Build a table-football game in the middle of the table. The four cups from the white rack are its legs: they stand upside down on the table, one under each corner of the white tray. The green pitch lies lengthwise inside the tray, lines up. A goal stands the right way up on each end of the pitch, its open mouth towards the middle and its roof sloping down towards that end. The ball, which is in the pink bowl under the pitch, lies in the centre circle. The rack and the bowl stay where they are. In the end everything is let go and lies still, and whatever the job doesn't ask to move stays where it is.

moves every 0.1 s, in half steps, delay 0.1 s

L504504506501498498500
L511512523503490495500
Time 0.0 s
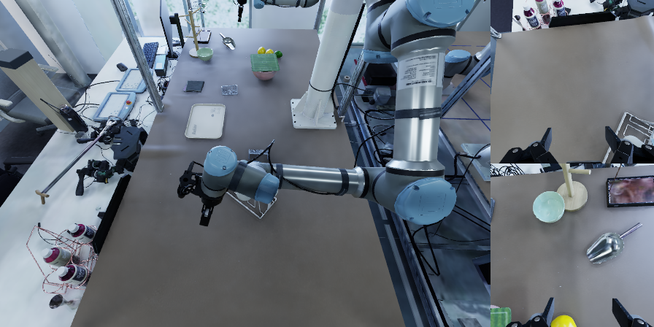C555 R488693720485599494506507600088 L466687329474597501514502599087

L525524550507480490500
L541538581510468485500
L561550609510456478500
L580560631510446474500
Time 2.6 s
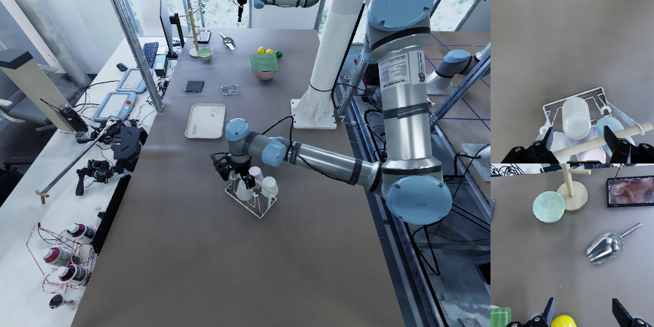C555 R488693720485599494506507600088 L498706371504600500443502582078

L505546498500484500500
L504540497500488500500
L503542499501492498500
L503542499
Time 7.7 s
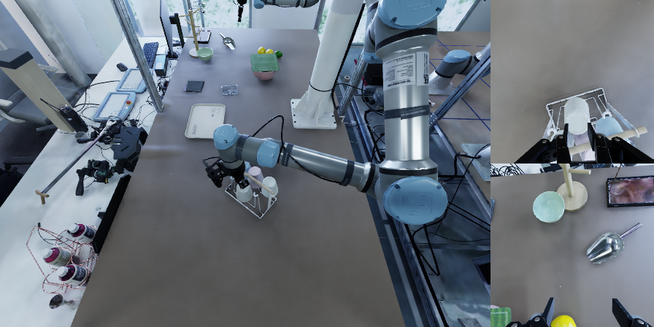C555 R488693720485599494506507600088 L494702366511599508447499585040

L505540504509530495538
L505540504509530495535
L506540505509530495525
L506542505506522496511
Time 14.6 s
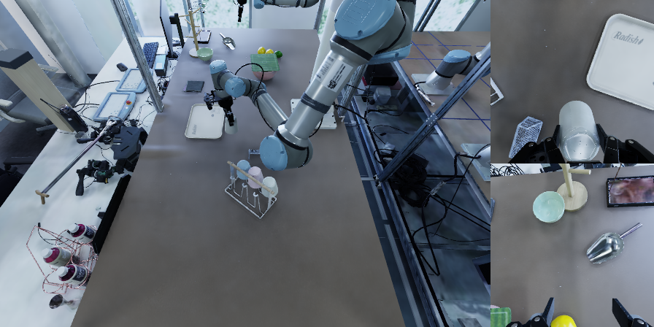C555 R488693720485599494506507600088 L480718479510599496468507595062

L619572786512498499490
L597552721509498500490
L633554762512496497490
L607538699510496498490
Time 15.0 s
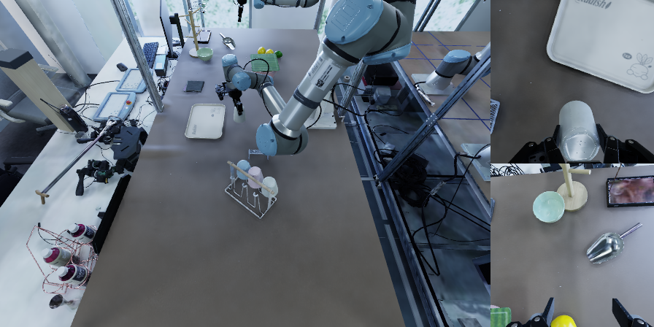C555 R488693720485599494506507600088 L492726509510599500467503594062

L636536728511496496490
L608524670508496497490
L627522686511496496490
L626516677511496496490
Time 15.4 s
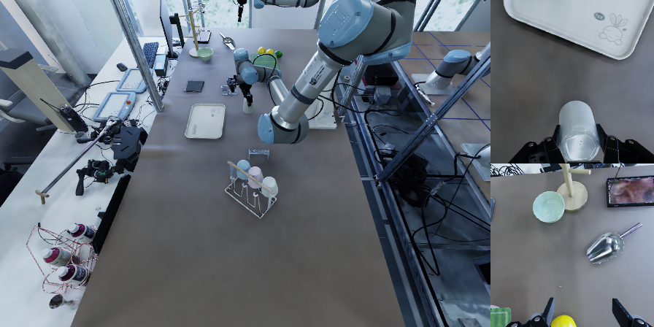C555 R488693720485599494506507600088 L506730533511599505465499594062

L612510651509496495490
L584506608506496496490
L554504568
L531502537
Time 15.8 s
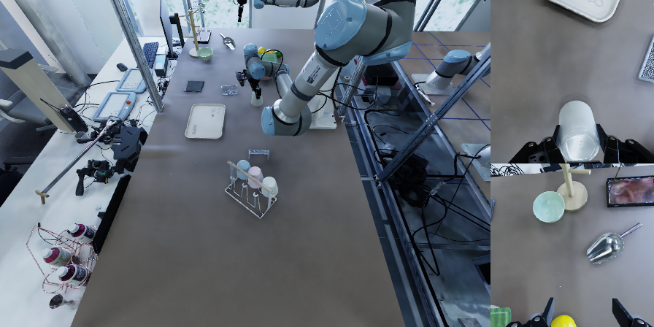C555 R488693720485599494506507600088 L517731548513599508464497593062

L517502519
L509500509
L506500505
L505500503
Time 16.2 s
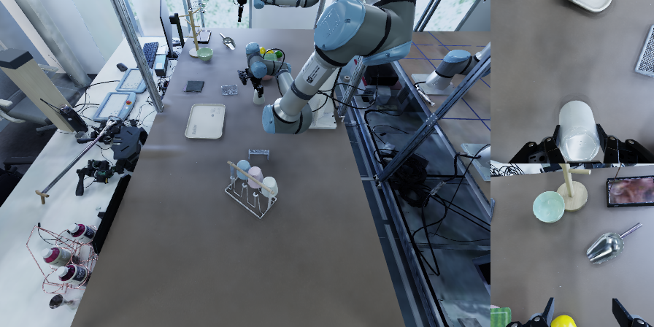C555 R488693720485599494506507600088 L519732552513599509463497593062

hold
hold
hold
hold
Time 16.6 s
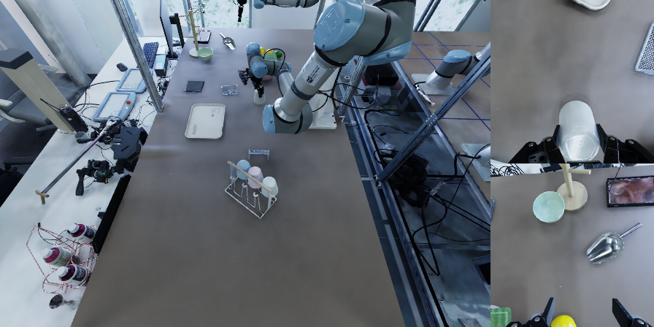C555 R488693720485599494506507600088 L520732552513599509463497593062

hold
L500512500498500504490
L499524502497500505490
L501536503497500507490
L501534503497500507490
L501530503497500505490
L501524503
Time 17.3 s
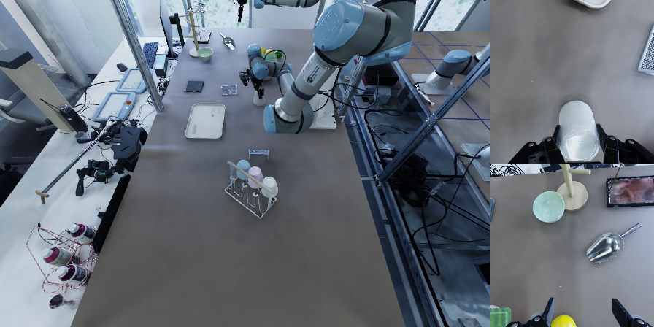C555 R488693720485599494506507600088 L520735552510599507464497593062

L501518503
L500514500
L500510500500500500526
L500506500500500500526
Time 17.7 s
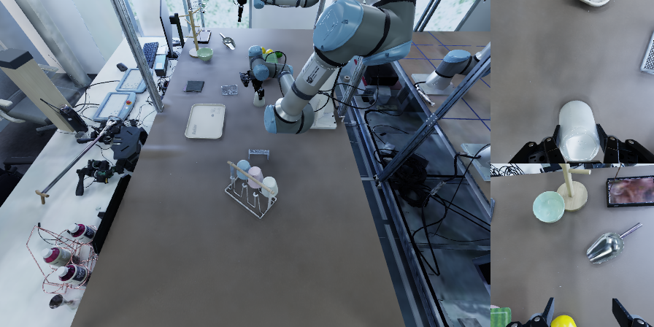C555 R488693720485599494506507600088 L520737552509599507464497593062

L500504500500500500526
L500504500500500500526
L500502500500500500526
L500502500500500500513
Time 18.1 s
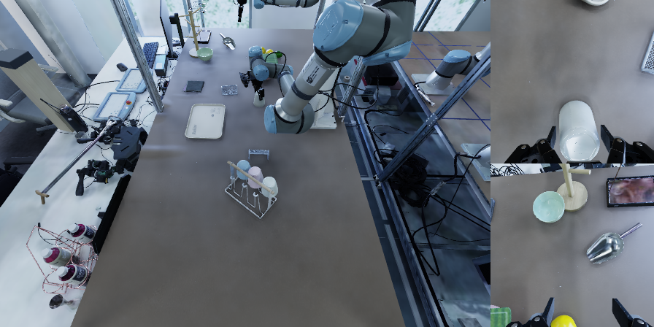C555 R488693720485599494506507600088 L520738552509599507464497593088

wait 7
L498488499
L498476499
L495448496
L492424494
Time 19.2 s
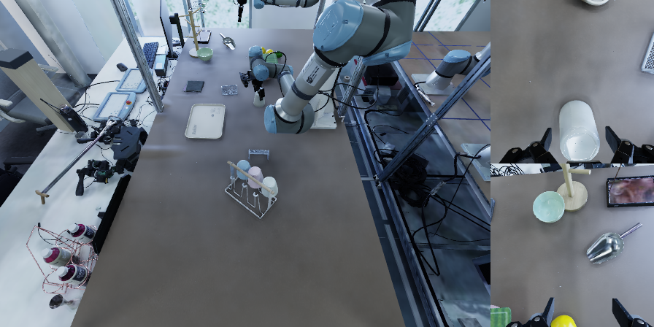C555 R488693720485599494506507600088 L520736552509599507464497593088

L491396478
L493374463
L498366439
L500366416
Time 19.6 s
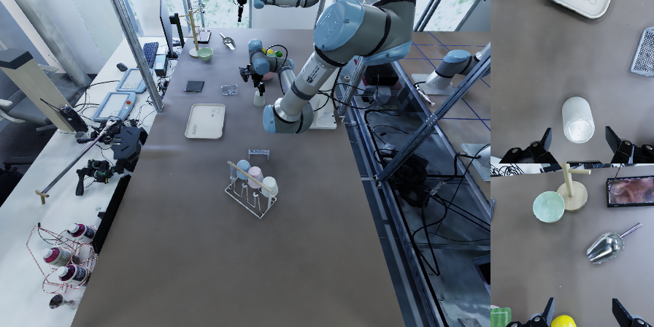C555 R488693720485599494506507600088 L520726550509599507464497593088

L503372400
L505376387
L504382378
L505386372
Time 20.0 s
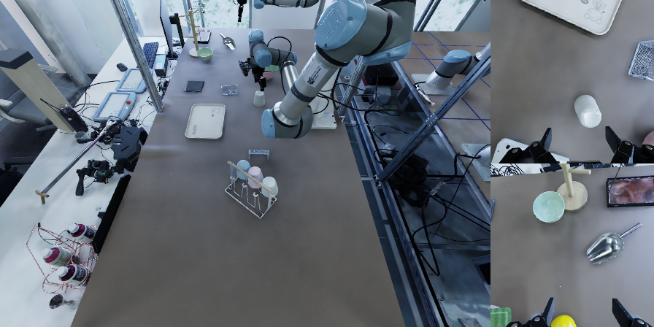C555 R488693720485599494506507600088 L520709538509599507464497593088

L506390370
L505392367
L506394366
L507396364
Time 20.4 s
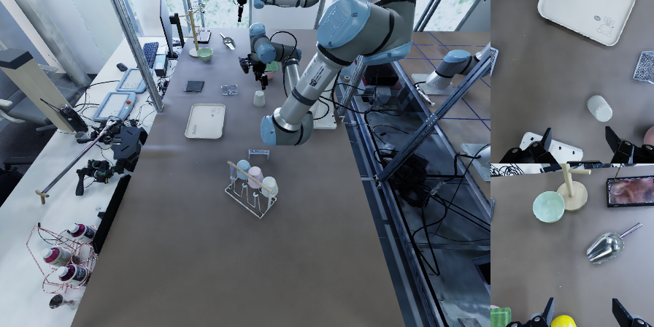C555 R488693720485599494506507600088 L521696523509599507464497593088

L508398362
L508398362
L506424394
L504448427
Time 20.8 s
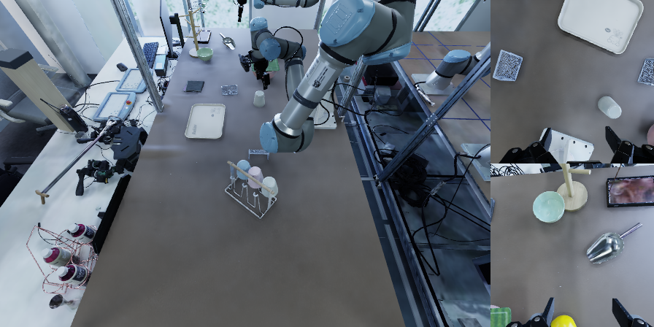C555 R488693720485599494506507600088 L522684507509599507464497593088

L503470457
L500484478
L499492488
L498496495
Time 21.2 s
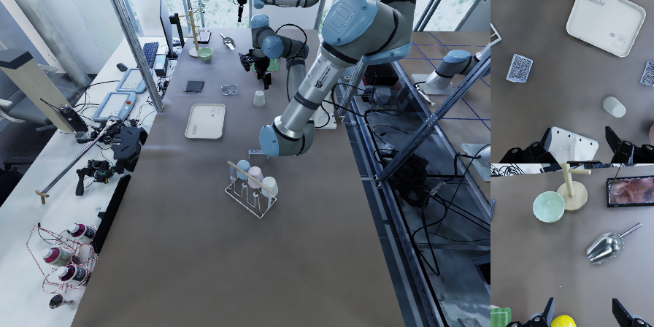C555 R488693720485599494506507600088 L522680502509599507464497593088

hold
hold
hold
L501502503
L501502503
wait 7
L496504494
L490516480
L479534455498500504500
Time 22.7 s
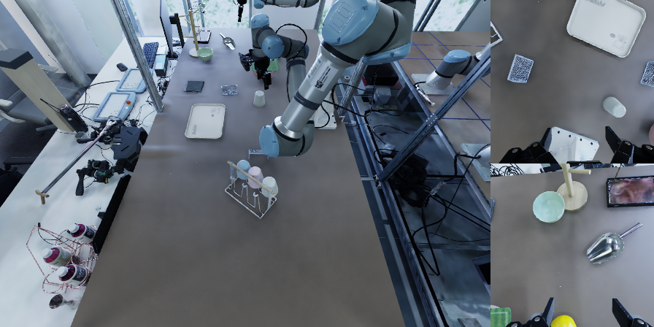C555 R488693720485599494506507600088 L522680501509599507464497593088

L468556423
L456574386497500507500
L451590351496498509500
L448600316495498511500
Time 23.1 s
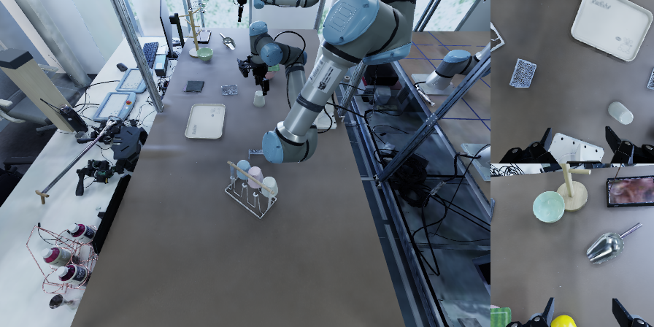C555 R488693720485599494506507600088 L518687492508600506464497593088

L450604284494498513500
L454602255496498514500
L467576303497498512500
L477566286497498512500
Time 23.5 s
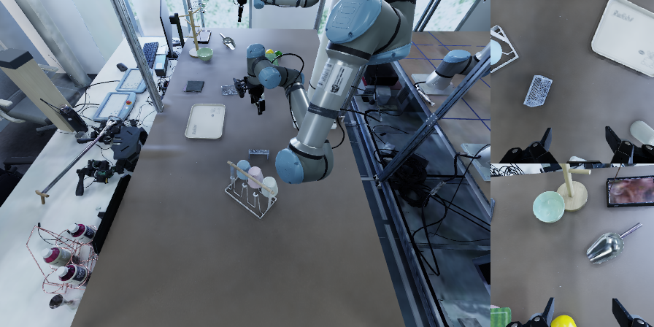C555 R488693720485599494506507600088 L513700466503600504463497593088

L490556269495498511500
L501548240494498513500
L505534288495498511500
L517524276495498511500
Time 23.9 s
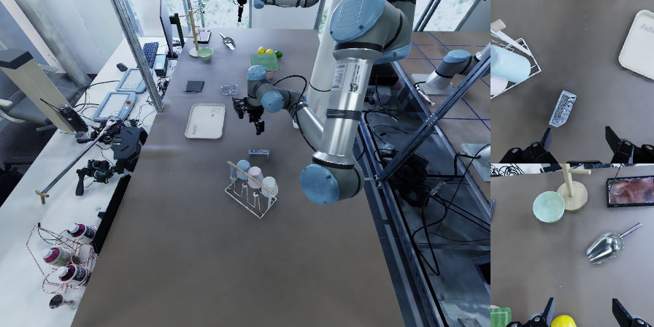C555 R488693720485599494506507600088 L511707439498600502462497593088

L531510271495498511500
L544498257494498513500
L558486251492498512500
L569474261492498512500
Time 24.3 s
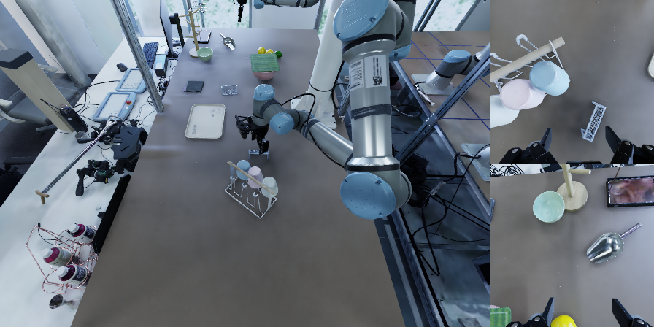C555 R488693720485599494506507600088 L515708412493600500462497592088

L575464281493498510500
L575458308493498510500
L572456339496498509500
L560460373497498507500
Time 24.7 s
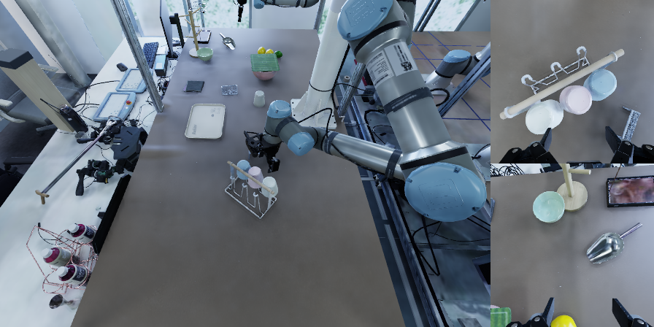C555 R488693720485599494506507600088 L524705387489599497461498592088

L547468409497498505500
L529478443
L518486466
L509492482
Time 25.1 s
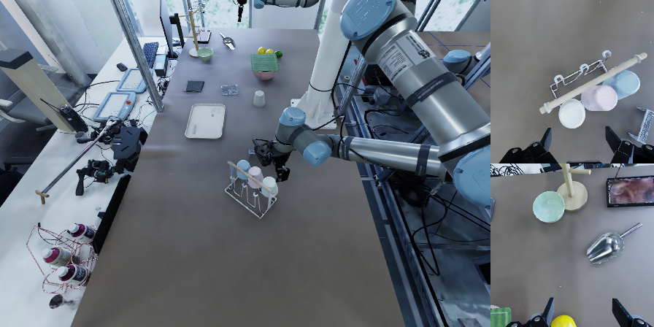C555 R488693720485599494506507600088 L529701377487599496461498592088

L504496491
L503496495
L502498496
hold
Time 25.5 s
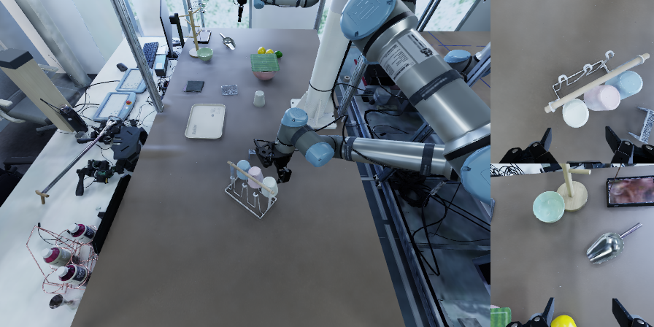C555 R488693720485599494506507600088 L529701376487599496461498592088

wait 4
L497512501
L496524500
L495536497
L492540498
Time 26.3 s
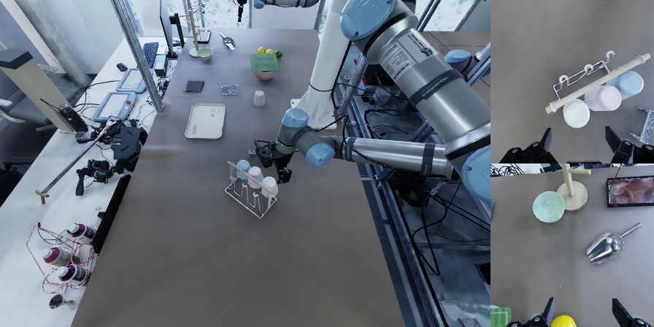C555 R488693720485599494506507600088 L529701375487599496461499592088

L493544497
L492546498
L492548498
L494548499
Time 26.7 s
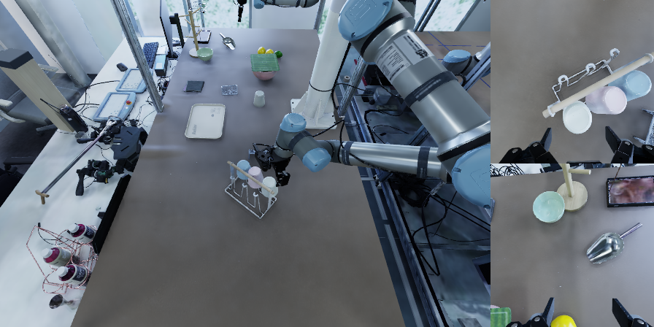C555 R488693720485599494506507600088 L528706375487599496461499592088

L494548499
L494548499
L494550499
L494548499
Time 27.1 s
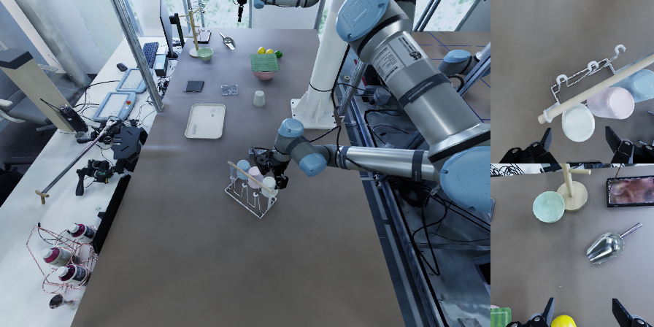C555 R488693720485599494506507600088 L527713374487599496461499592088

L496536500500500500460
L496524500500500500460
L497514501500500500460
L499508502
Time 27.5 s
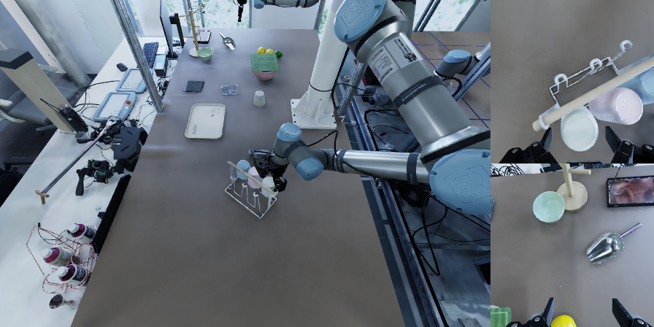C555 R488693720485599494506507600088 L527716374486599496461499592081

L499506502502500501460
L499504502502500501460
L500504500501500498460
L500502500501500498460
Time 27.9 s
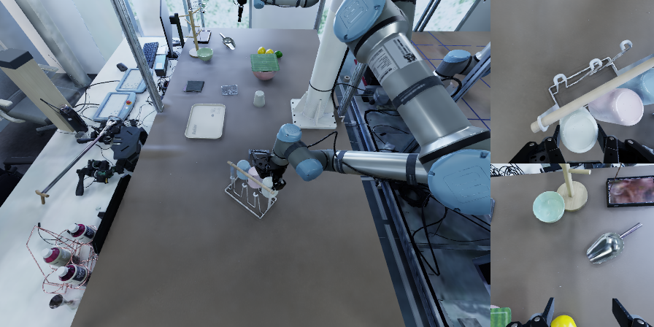C555 R488693720485599494506507600088 L527717375486599496461498592061

L503502499501498498460
hold
hold
hold
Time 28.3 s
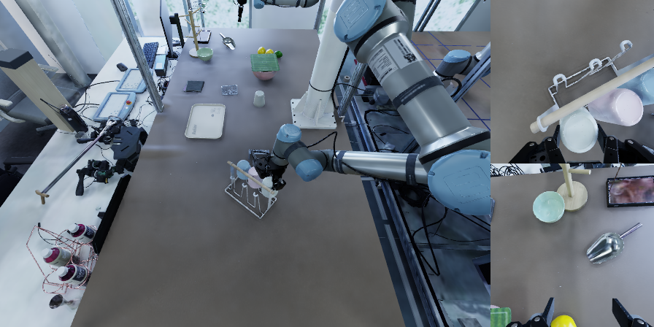C555 R488693720485599494506507600088 L527717375486599497460498592061

hold
L503496504496500505490
L504492506493500510490
L507484514489500515490
L507476519486500520490
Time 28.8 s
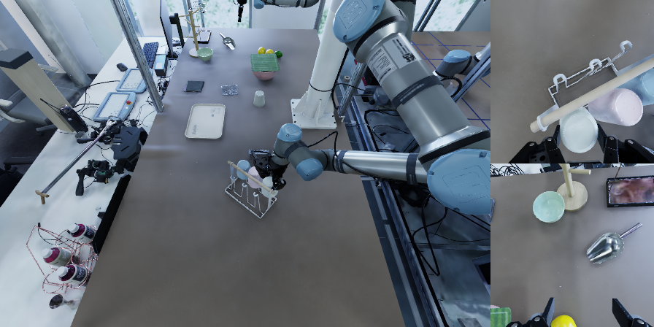C555 R488693720485599494506507600088 L527716375484599495460498592061

L508464521487500518490
L510454520490500517490
L511428519492500512490
L512408517496500509490
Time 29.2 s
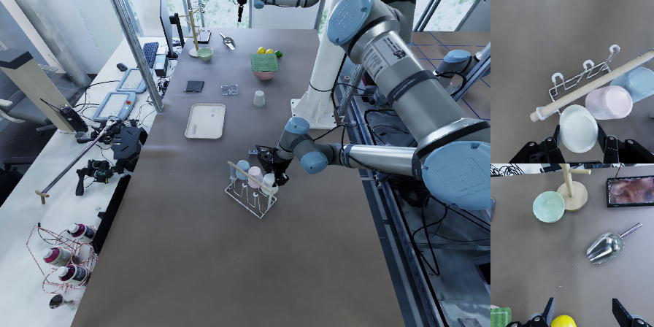C555 R488693720485599494506507600088 L528712378477597490460500592061

L509382513
L509362509
L502352514
L499346522
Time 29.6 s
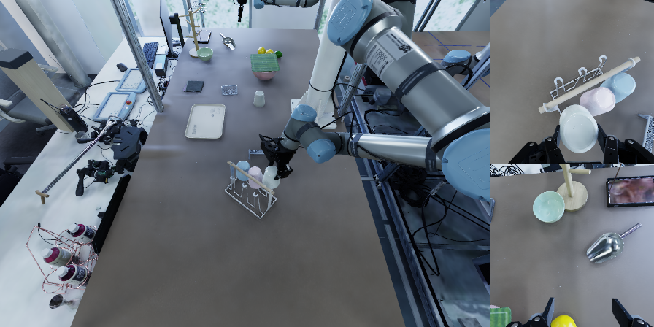C555 R488693720485599494506507600088 L529700379474596489460500592061

L494350541
L489356557
L485366575
L480372590
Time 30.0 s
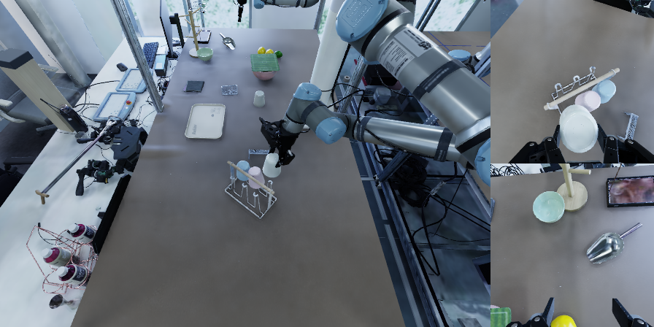C555 R488693720485599494506507600088 L528682383474596489460500592061

L477380600
L475386605
L481414582
L489440557
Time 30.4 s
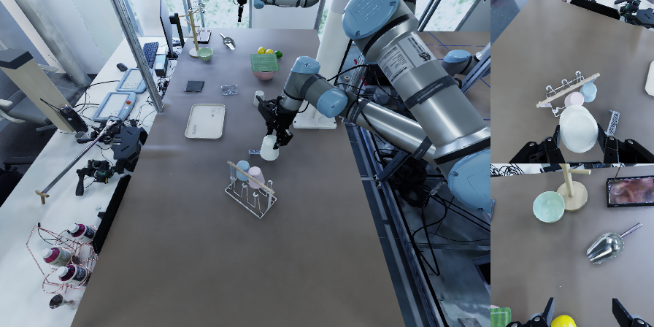C555 R488693720485599494506507600088 L524666396474596489460500592061

L494466532
L499482517
L498492508
L500496504
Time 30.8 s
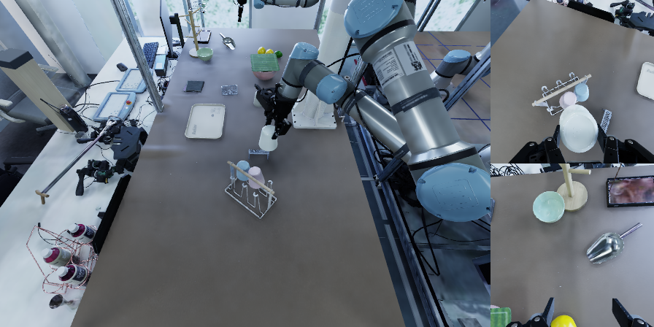C555 R488693720485599494506507600088 L524662400474596489460500592061

hold
hold
hold
hold
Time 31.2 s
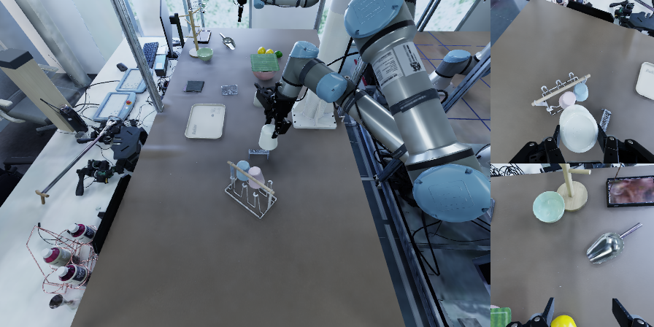C555 R488693720485599494506507600088 L524662400474596489460500592061

hold
L496506500
L485520504
L465542512
L441570527
L417598545
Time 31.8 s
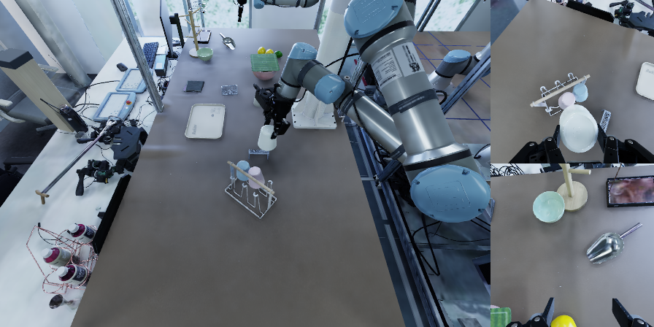C555 R488693720485599494506507600088 L521665401474596489460500592061

L393626567
L374648593498500499490
L360666622
L390632605
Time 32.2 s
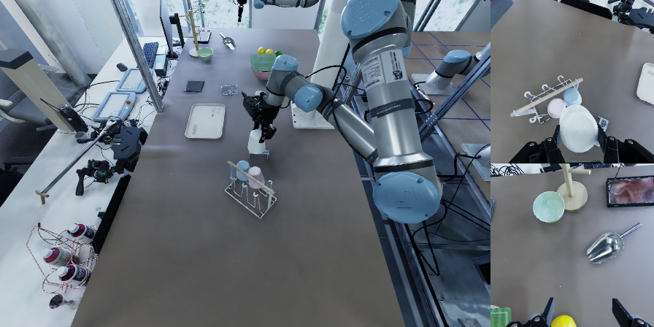C555 R488693720485599494506507600088 L508680409474596489460500592061

L385640631
L383648664
L407618635
L402630675
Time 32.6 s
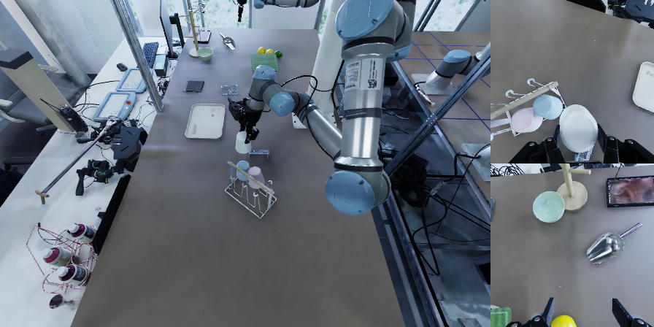C555 R488693720485599494506507600088 L494697426474596489460500592061

L402634712
L423606676
L425612719
L433608754
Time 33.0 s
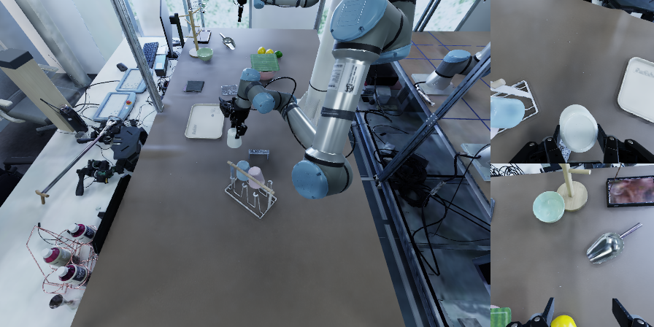C555 R488693720485599494506507600088 L483712447475596488460500592061

L450584709
L457582745
L470572774502500501490
L481554723
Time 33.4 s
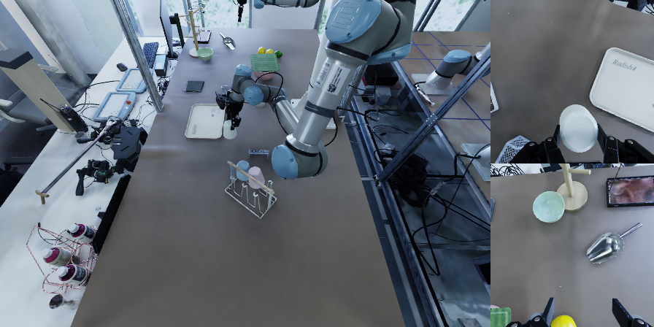C555 R488693720485599494506507600088 L477723475475596488460501592061

L492546751
L506534768
L509522715
L519512730502500501490
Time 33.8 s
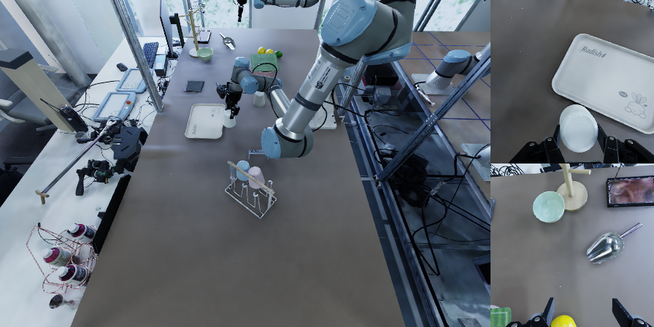C555 R488693720485599494506507600088 L475728505474596489460500592061

L529502733
L538492742
L545484736504500502490
L548478713
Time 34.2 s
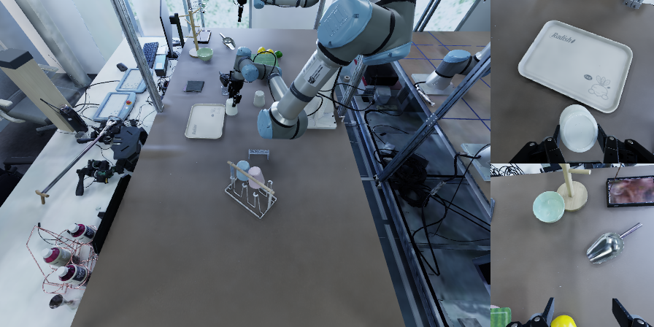C555 R488693720485599494506507600088 L478729529474596490460499592061

L544476673
L535478627
L525484583
L514490549
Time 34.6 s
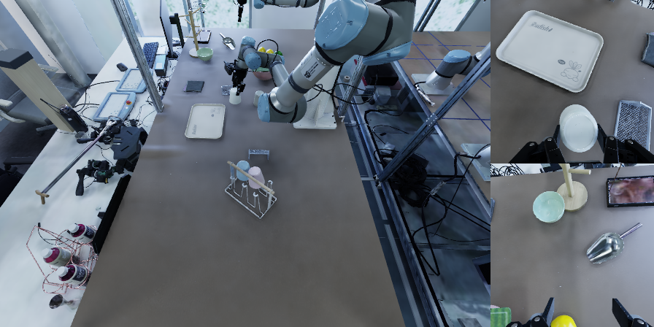C555 R488693720485599494506507600088 L483726552473596491460498592061

L510494527
L507498514
L505498509
L505500504
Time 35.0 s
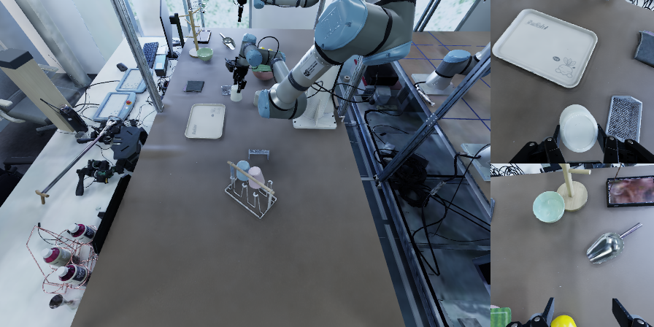C555 R488693720485599494506507600088 L484725555473596491460498592061

L503500504
hold
hold
hold
